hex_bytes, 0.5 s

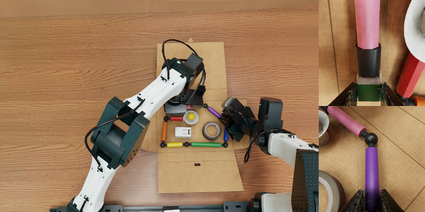R 208 872 290, -55 67 49, 65 -2 76, 13. L 34 868 325, -6 100 -2, 10 -1 -100, 19. Camera 895, -1 93 36, 100 1 0

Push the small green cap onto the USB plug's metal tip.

8067F480880A8007E2FFF88E8197F27E0867813ECC
